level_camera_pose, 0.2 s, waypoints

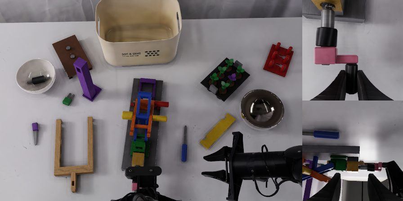R 144 866 256, -76 62 16, -18 4 -98, 32. L -10 914 186, 1 94 34, 100 0 -1, 13. Camera 968, 0 89 45, 100 0 0
R536717314424562516482504402032 L497729297501594534600500499013

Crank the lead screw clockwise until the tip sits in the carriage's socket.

R536717314424562516482504402033 L500728297501594534600501496000
